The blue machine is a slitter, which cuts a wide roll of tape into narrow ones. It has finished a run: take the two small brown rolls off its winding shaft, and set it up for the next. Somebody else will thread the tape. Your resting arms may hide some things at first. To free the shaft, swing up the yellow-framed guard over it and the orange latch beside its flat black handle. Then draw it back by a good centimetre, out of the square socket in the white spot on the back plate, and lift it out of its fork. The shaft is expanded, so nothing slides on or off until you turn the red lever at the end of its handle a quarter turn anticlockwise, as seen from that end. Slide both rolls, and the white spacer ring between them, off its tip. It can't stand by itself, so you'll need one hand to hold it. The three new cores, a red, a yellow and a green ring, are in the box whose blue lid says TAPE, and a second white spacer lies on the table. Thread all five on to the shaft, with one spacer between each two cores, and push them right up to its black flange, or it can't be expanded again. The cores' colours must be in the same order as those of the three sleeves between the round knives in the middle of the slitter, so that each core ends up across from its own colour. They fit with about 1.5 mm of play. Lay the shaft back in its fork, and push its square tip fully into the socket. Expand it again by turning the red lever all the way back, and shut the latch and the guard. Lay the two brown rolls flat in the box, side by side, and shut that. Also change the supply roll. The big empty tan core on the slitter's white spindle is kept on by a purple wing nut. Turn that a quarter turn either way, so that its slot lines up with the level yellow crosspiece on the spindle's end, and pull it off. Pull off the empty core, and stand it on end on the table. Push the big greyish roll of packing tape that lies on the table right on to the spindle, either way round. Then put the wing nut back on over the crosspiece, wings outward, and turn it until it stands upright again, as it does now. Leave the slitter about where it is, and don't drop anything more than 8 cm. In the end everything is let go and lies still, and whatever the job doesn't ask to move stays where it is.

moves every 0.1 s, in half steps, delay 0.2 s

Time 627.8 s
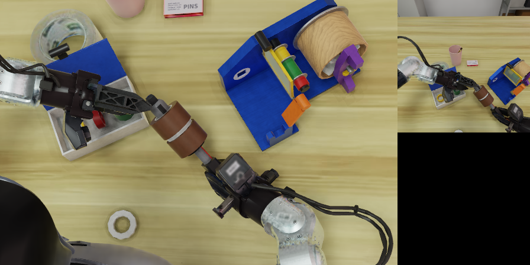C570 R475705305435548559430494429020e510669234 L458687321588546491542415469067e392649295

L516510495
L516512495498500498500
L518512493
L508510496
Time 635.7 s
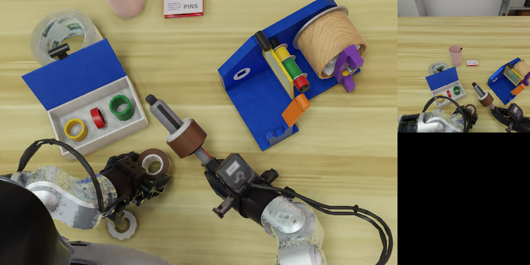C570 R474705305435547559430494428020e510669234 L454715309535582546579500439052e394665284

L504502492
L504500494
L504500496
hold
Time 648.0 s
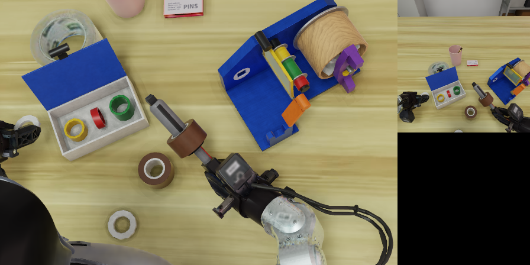C570 R475705305435548559430494429020e510669234 L403707324524582552597485479045e372639269

L482526507513496513500
L484530503509498512500
L486524503507498510500
L492524498502500506500
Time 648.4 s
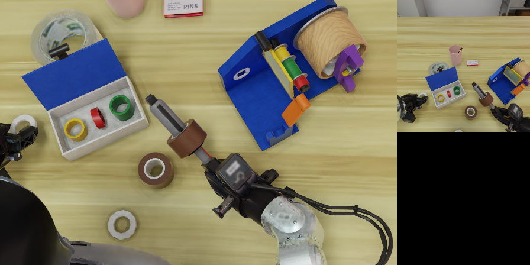C570 R475705305435548559430494429020e510669234 L399712326515579560598495482045e372644269

L496524496
L496520494
L498520494
L500520494
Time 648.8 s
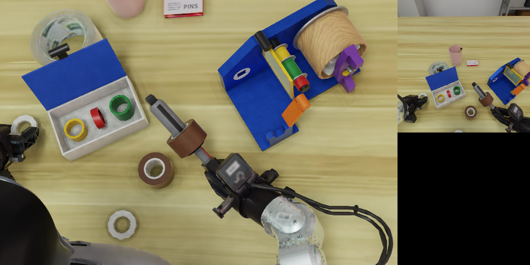C570 R475705305435548559430494429020e510669234 L398715327512578561599498484045e373647269

L500522494
L498520494
L498516494
L500510492
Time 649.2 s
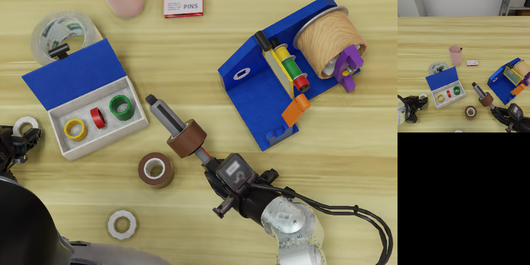C570 R474705305435548559430494429020e510669234 L398717327511578562599498484045e373648270

L500508492
L502508492
L502506494
L502506492
L502506494
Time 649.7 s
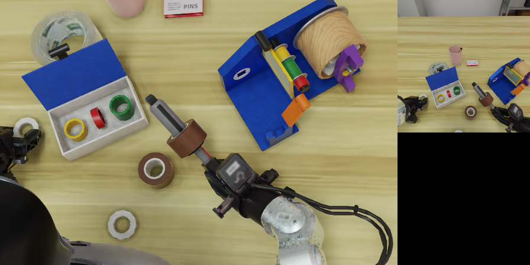C570 R475705305435548559430494429020e510669234 L397718327511578561599499484045e374649270

L502504496
L500500500
hold
hold
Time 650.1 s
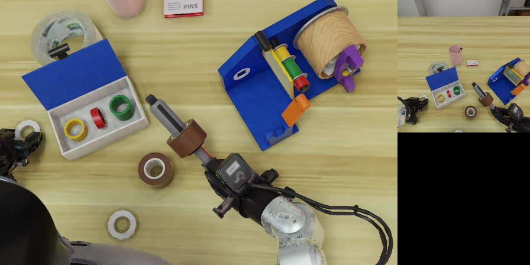C570 R475705305435548559430494429020e510669234 L398719326512578561598499483045e374649269

hold
hold
L498500500500500500514
L498500500500500500511
L500500500500500500506
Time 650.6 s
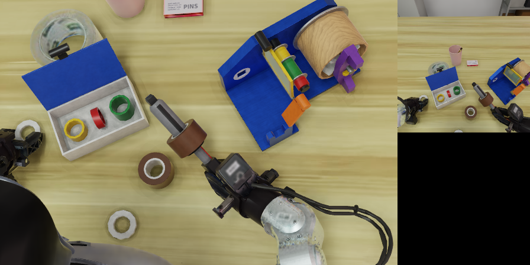C570 R474705305435548559430494429020e510669234 L398719326512578561598499482047e374649269

hold
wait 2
L500492494
L499484488
L499476486
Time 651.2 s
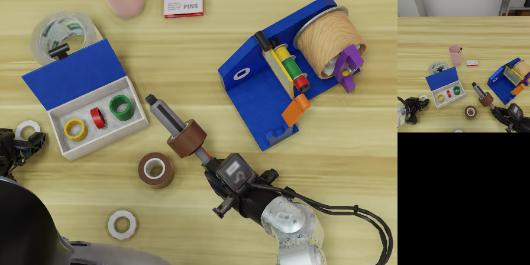C570 R474705305435548559430494429020e510669234 L397719326512578561598499482056e373649269

L503472488
L503474488
L505478490
L510480493500500494500
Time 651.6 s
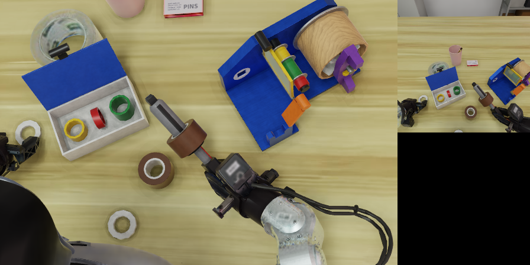C570 R474705305435548559430494429020e510669234 L396715323512579561598500481056e372645268

L516480497496502492500
L524480497491504488500
L530480496489506485500
L542474496485510481500
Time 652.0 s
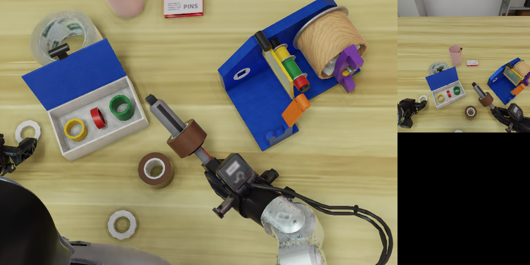C570 R474705305435548559430494429020e510669234 L398712322514579560598498481056e371642267

L552470497483512477500
L566468495478514471500
L572468492474514469500
L580470490472516467500
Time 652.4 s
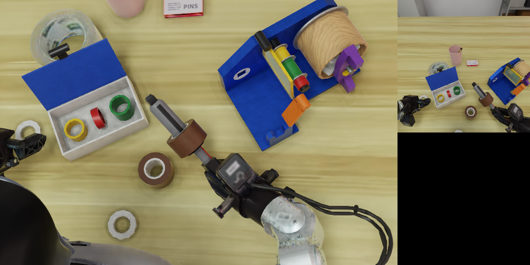C570 R474705305435548559430494429020e510669234 L405707322526582552596485475056e371639269

L584472490472516465500
L585474488472516465500
L586474490472516465500
L586474490472516465500
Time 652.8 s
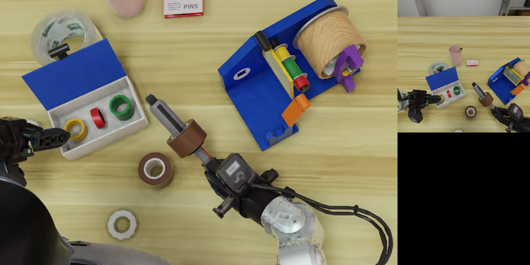C570 R474705305435548559430494429020e510669234 L421702319548581533587461469056e373640274

L584474492472516465500
L554482493481510477500
L554482493479510479500
L568478493477512475500
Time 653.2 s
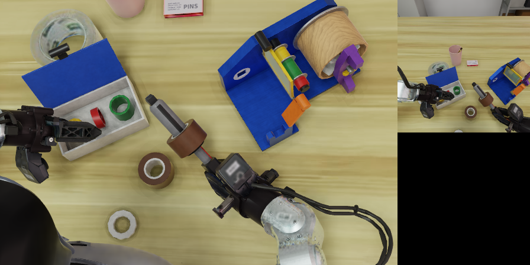C570 R474705305435548559430494429020e510669234 L434698318563575518576444468056e377644280

L558478495483510477500
L554480493481508479500
L560478497481510479500
L564476499481510477500
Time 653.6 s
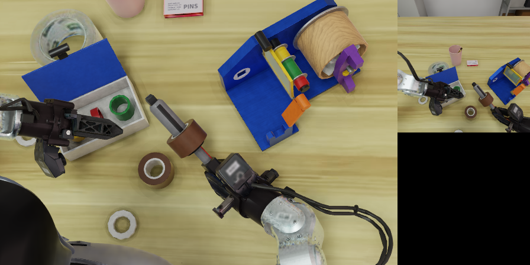C570 R474705305435548559430494429020e510669234 L443696316572569505567432470056e381647286

L550482499483506481500
L542484500487504485500
L540482500489504487500
L534482502491504488500
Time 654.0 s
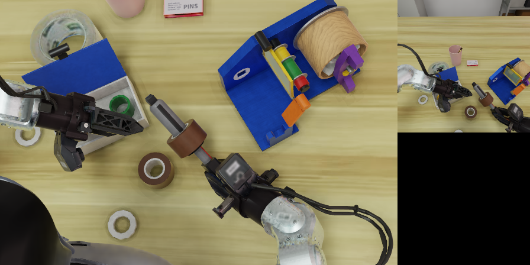C570 R474705305435548559430494429020e510669234 L452694316579561495558423475056e387649291

L530482502493504490500
L526484503495504490500
L526484501495504490500
L526484501495504490500
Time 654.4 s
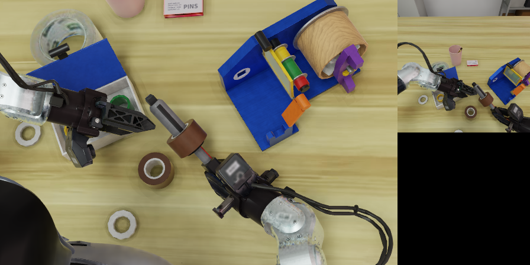C570 R474705305435548559430494429020e510669234 L457693316581557491554419477056e390650293

L526484501496504492500
L520484501498502494500
L514486501
L512486501
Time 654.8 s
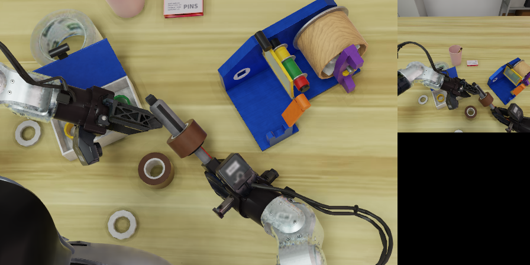C570 R474705305435548559430494429020e510669234 L460693315583555488552417479056e392651294

L512486501
L512486501
L512486501
L508490500
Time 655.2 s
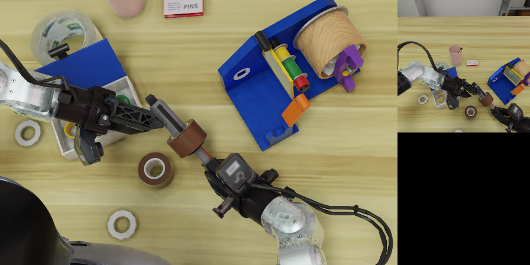C570 R474705305435548559430494429020e510669234 L460692315583554488551417479056e393651295

L504494500
L504496500
L502496500
hold
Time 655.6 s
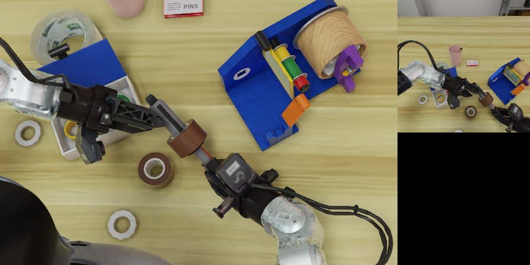C570 R474705305435548559430494429020e510669234 L461691315584553487550416479056e393651295

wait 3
L508506500500500498512
L518512497500500498512
L524518495500500500507
L522526493
L512524493
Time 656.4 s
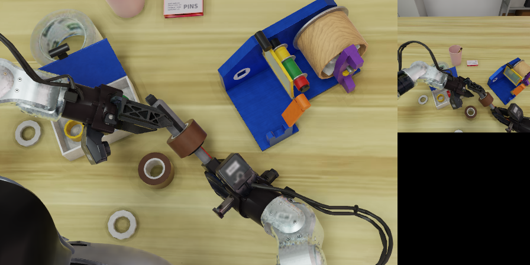C570 R474705305435548559430494429020e510669234 L464691315585551487548415479067e394651295

L508522494
L508522494
L512522493
L506520494
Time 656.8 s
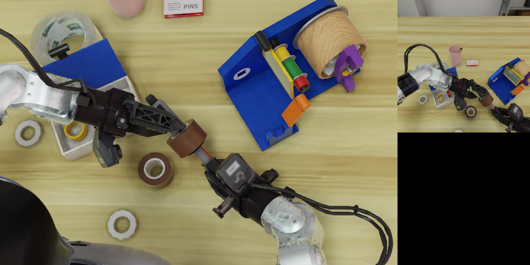C570 R474705305435548559430494429020e510669234 L467693314585551487548415479067e396653295

L506520494
L506520494
L510520491
L508520494498500502500
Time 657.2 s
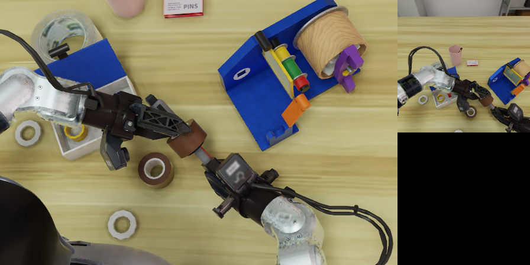C570 R474705305435548559430494429020e510669234 L469694314585551487548415479067e398654296

L506516494
L500514496
L498512496
L498512494
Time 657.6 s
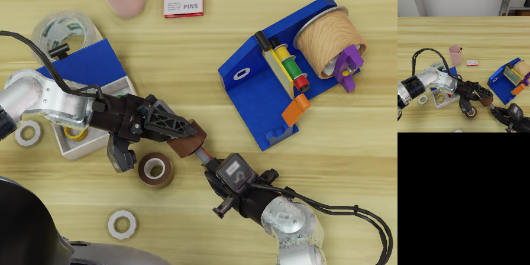C570 R474705305435548559430494429020e510669234 L471696313585551487548415479067e399656296

L498510494
L498510494
L498506496
L498504496
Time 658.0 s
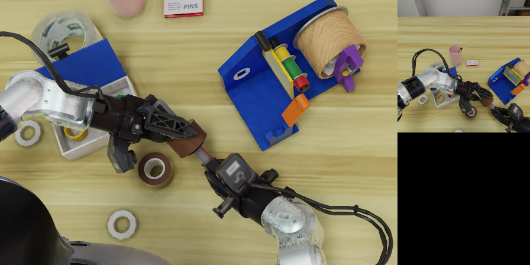C570 R474705305435548559430494429020e510669234 L471696313585551487549415480067e399656296

hold
hold
L500500500500500500495
L500500500500500500495
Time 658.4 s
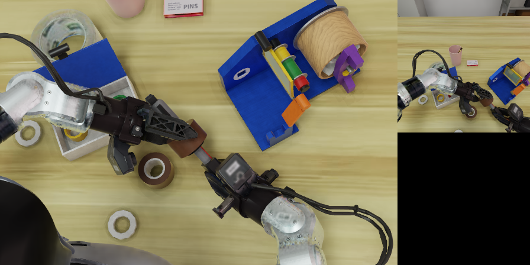C570 R474705305435548559430494429020e510669234 L471697313585552487549415480067e399656295

L500502502500500500490
L500500502500500500490
L500500502500500500490
L500498500500500500490
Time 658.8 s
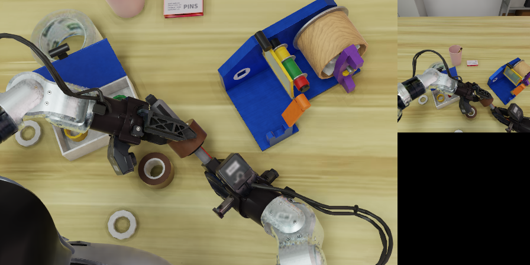C570 R474705305435548559430494429020e510669234 L471697313585552487549415480058e399656295

L500500500500500502490
L500500500500500502490
L498500500500500500495
L500498500500500500495
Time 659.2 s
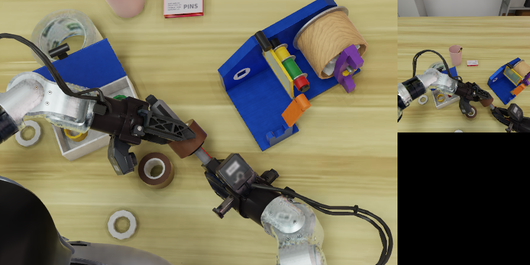C570 R474705305435548559430494429020e510669234 L471697313585552487549415480052e399656295

L500500502500500500495
L500500502500500500505
hold
hold
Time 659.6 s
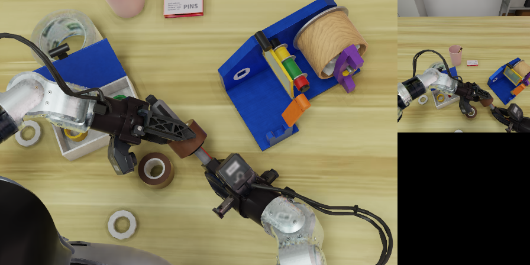C570 R474705305435548559430494429020e510669234 L471697313584552487549415480052e399656295

hold
L489492511
L479482521
L470474532
L466472536
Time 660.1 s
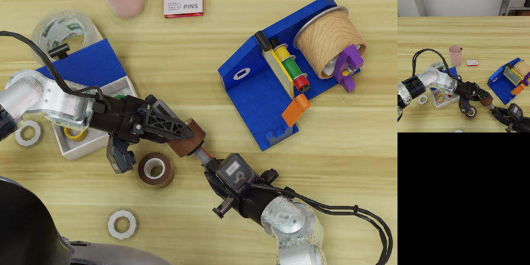C570 R474705305435547559430494428020e510669234 L469696314584552486549415479052e399654296

L462470538
L462470538
L464472538
L466474534
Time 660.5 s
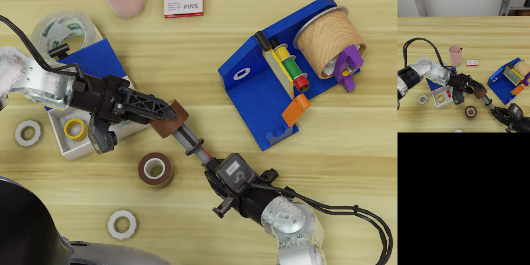C570 R474705305435547559430494429020e510669234 L464691320584552486549415479052e399650298

L469478530
L473482525
L477486519
L481488515
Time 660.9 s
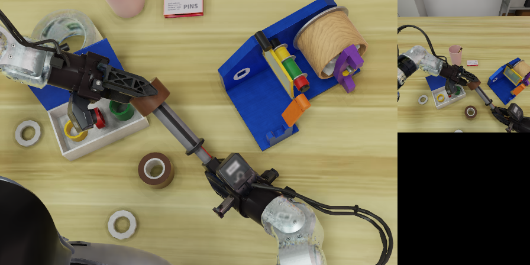C570 R475705306435547560430494429020e510669234 L459686326585552487549415479052e401645301

L485492513
L489492513
L486494509
L486494505502500502500
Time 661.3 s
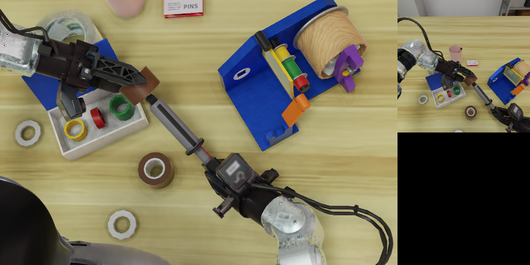C570 R475705305435547559430494429020e510669234 L456684329585552487549415479052e402642302

L484494499506502504500
L482492495508504506500
L481488487512508503500
L479488481514510503500
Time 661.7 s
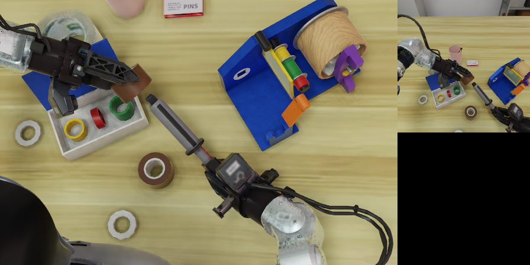C570 R475705305435547559430494429020e510669234 L452684330583555487551417478052e401640302

L477490473520516507500
L480494463524520509500
L490504452529524513500
L501510444531528512500
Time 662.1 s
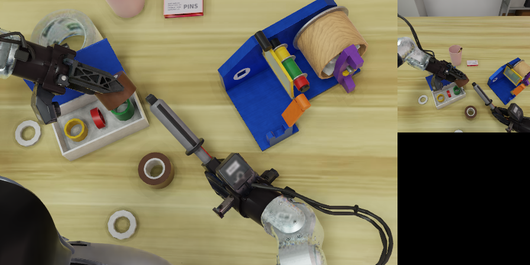C570 R475705305435547559430494429020e510669234 L447684326578561488555423466052e394639299

L519516441533530512500
L527522441533528512500
L539528442535528510500
L545530444535526510500
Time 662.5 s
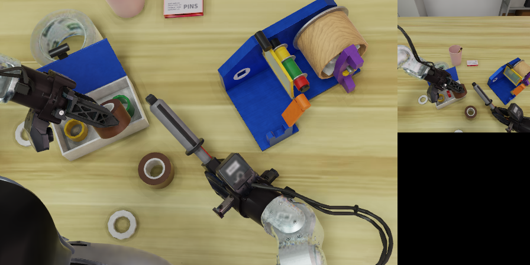C570 R475705305435547559430494429020e510669234 L445688316569572487555437445052e387639294

L534518464524516505500e500506500
L534520464522516505500e506510504
L538532456524518509500
L534526462520514505500
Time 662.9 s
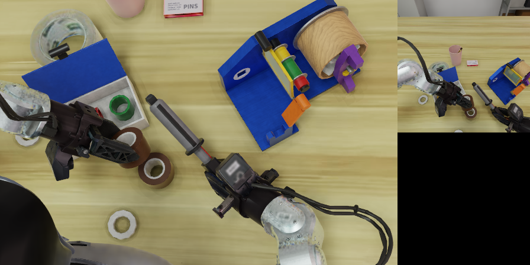C570 R475705305435547559430494429020e510669234 L451693308562578492550453427052e386642293

L532528464524514507500
L536536462530516508500
L534528464524516507500
L535532470526512507500
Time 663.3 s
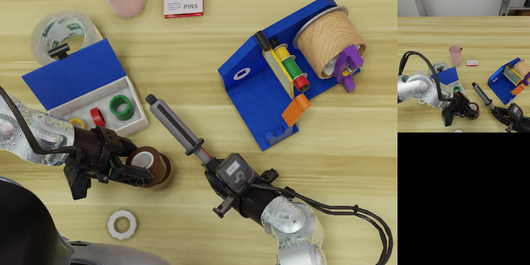C570 R475705305435547559430494429020e510669234 L456698301557582497545466417052e389646294

L541538472528512509500
L535530472522512505500
L527528485522508507500
L525530487522506505500
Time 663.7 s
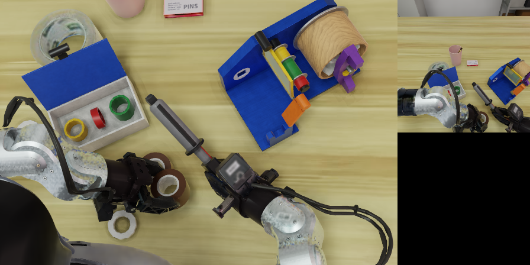C570 R474705305435547559430494429020e510669234 L464704295554584505537481409052e396653295

L527524485516506503500
L516520495514502503500
L516516493512502503500
L514518491508502502500
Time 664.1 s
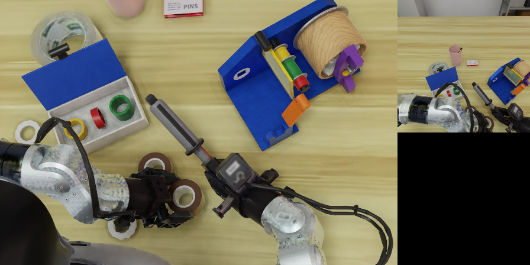C570 R474705305435547559430494429020e510669234 L468708294551585513534493406052e402658296

L510518493
L504518496
L504518496
L506512494
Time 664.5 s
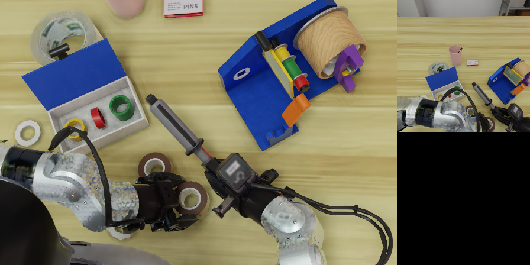C570 R474705305435547559430494429020e510669234 L469711294549585517534499406052e405660295

L506512494
L506514492
L506516492
L506514492
